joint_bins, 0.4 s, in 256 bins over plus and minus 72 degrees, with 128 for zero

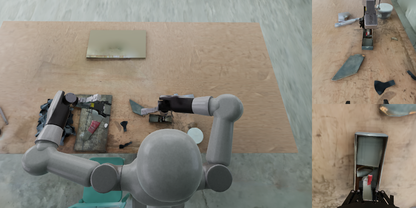R joints 106 13 -130 -94 79 50 21, 361 -36 54, -1 0 -100, 100 -2 -1, 16. L joints -98 72 118 -74 -50 -15 -76, 392 328 160, 0 -70 -71, -100 1 0, 69. Camera 55 36 1179, 34 -2 -94, -2 -100 2

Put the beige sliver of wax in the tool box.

143 124 126 101 89 106 151 114 128 128 128 128 128 128 128 255
